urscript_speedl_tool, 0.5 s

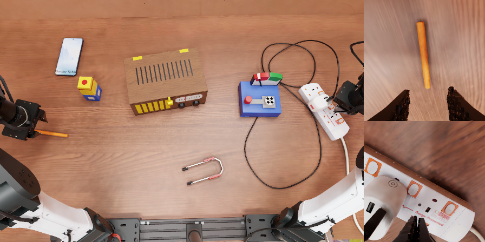R 485 721 288, 1 100 7, 81 3 -58, 0. L -420 709 225, 4 100 5, 24 -6 97, 35. Camera 792, 0 95 32, 100 0 0

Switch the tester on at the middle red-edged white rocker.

speedl(in_tool([-0.004, 0.000, -0.001, 0.01, 0.00, -0.01]), a=5) # right
rq_move(254) # right
speedl(in_tool([0.004, 0.000, 0.006, 0.05, -0.05, -0.04]), a=5) # left
rq_move(167) # left
